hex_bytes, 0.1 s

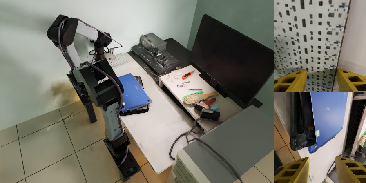R -115 687 580, 67 71 20, 65 -70 30, 38. L -246 767 943, -10 98 15, 50 18 -84, 43. Camera 787, -1 73 68, 100 1 0

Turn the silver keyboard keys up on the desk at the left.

8008008008008008009818037DD80680080080089D
